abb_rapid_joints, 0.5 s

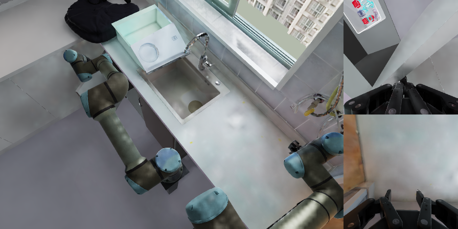R joints 82 -99 115 -116 -89 -8, 470 -141 944, 17 0 -99, 0 100 0, 60. L joints 176 -21 49 -140 -108 15, 12 1140 650, 33 34 -88, -90 40 -18, 1. Camera -132 8 1928, 26 34 -91, 80 -60 0
T_ROB_R: MoveAbsJ [81.6,-99.2,114.5,-115.7,-89.3,-7.8], vmax, fine, tool0;
T_ROB_R: g_MoveTo 60.5;
T_ROB_L: MoveAbsJ [176.4,-21.3,48.9,-140.0,-108.3,14.8], vmax, fine, tool0;
T_ROB_L: g_MoveTo 0.8;

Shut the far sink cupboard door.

T_ROB_R: g_MoveTo 59.9;
T_ROB_L: MoveAbsJ [177.0,-24.5,55.2,-141.3,-112.4,23.4], vmax, fine, tool0;
T_ROB_L: g_MoveTo 0.3;
